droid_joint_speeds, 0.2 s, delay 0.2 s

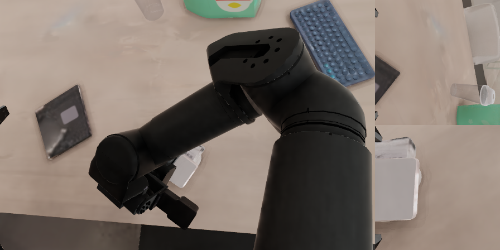R joints 101 -170 -61 -115 45 -30 86, 228 -19 62, 34 -17 -93, -78 50 -38, 107. L joints 18 18 42 -133 -7 55 -67, 355 437 199, 76 -28 -59, -36 -93 -1, 107. Camera 156 -196 717, 26 22 -94, 9 -98 -20

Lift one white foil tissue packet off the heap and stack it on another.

[0.05, 0.01, -0.03, 0.01, 0.00, -0.01, 0.07, 0.38, 0.00, 0.00, 0.00, 0.00, 0.00, 0.00, 0.00, 0.00]
